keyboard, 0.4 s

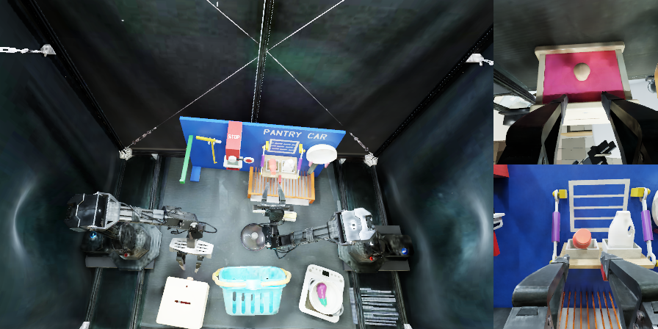R 148 1025 423, 2 -21 98, 100 -1 -2, 32. L -158 1132 128, -7 83 -56, 99 -2 -15, 35. Camera 1244, 4 89 45, 100 -5 0

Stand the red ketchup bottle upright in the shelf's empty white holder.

-
